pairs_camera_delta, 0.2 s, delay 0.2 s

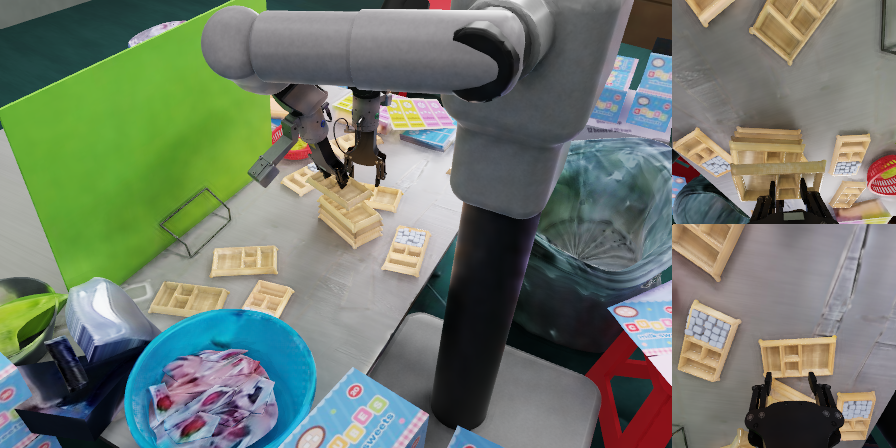R 64 -105 1361, 0 77 64, 93 23 -28, 54. L -4 -95 1263, 27 57 78, -67 -47 58, 35. Camera 849, -1 -77 -64

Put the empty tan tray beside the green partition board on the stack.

R: position x=+4 y=+7 z=+9 rotation rx=-0.3 ry=-1.5 rz=-1.7 grip=+1 | L: position x=+14 y=+9 z=-2 rotation rx=-0.7 ry=+2.6 rz=+2.9 grip=-11
